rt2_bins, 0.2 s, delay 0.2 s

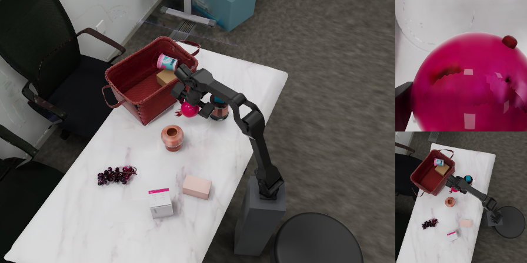R 341 -309 117, 19 -18 -97, -86 44 -25, 74. Camera 229 579 1298, 5 -55 -84, -100 -9 0

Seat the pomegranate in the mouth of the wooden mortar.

0 129 128 138 126 125 128 157
